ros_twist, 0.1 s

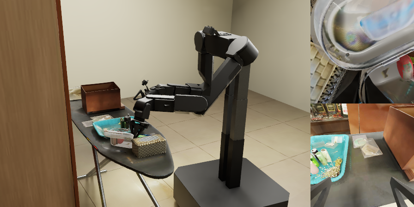R 449 -239 107, 93 -2 -36, -3 -100 -2, 99. L 592 166 60, 35 20 -91, 50 -86 0, 8. Camera 1033 1686 823, -32 -88 -34, -94 34 0

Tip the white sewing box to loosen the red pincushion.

right_twist: {linear: {x: 0.000, y: 0.000, z: 0.000}, angular: {x: 0.00, y: 0.00, z: 0.00}}
right_gripper: {position: 0.099}
left_twist: {linear: {x: 0.000, y: 0.000, z: 0.000}, angular: {x: 0.02, y: -0.01, z: 0.03}}
left_gripper: {position: 0.026}
